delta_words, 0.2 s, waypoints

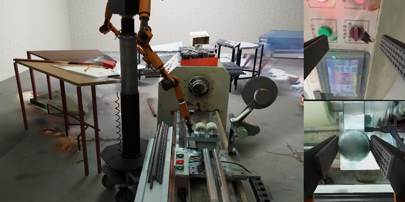R 239 734 1504, 32 95 -4, -11 0 -99, 45. L 63 617 2625, 70 71 -7, -71 71 2, 71. Base. Camera 988, 0 34 94, 100 0 0

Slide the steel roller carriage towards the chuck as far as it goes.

R tipaway 0 open 2 L left 3 up 3 away 1 tipaway 0 open 2 B500500500
